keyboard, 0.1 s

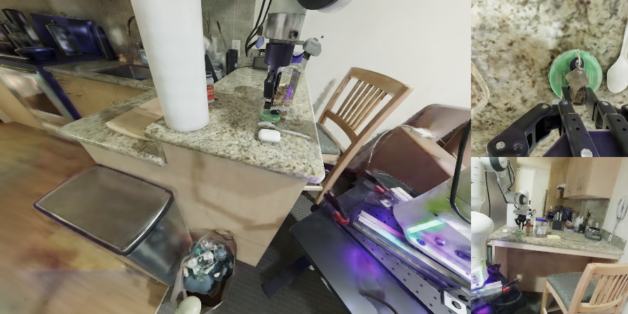R 123 192 490, 2 100 -1, -39 0 -92, 23. Camera 239, 4 67 75, 100 -6 0

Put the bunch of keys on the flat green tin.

> f3 x23
